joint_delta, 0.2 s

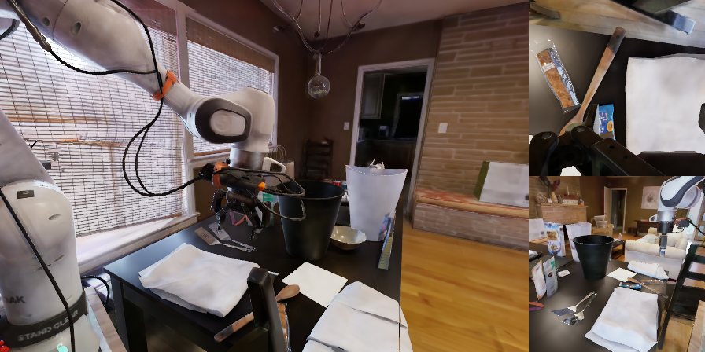R joints 0 -21 -26 -145 -7 118 -40, 345 -162 250, -12 11 -99, -35 93 14, 89. Camera -1 -580 522, 71 67 -22, 68 -73 1

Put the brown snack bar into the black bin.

R512561472482491608413500
